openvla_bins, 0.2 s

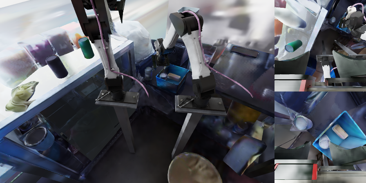R 181 -186 1033, 2 18 98, 99 -14 1, 70. L -124 -372 671, 13 27 96, 98 8 -16, 87. Camera 818, -7 -67 -74

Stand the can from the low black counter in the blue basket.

115 122 135 133 109 113 206 128 128 128 128 128 128 255
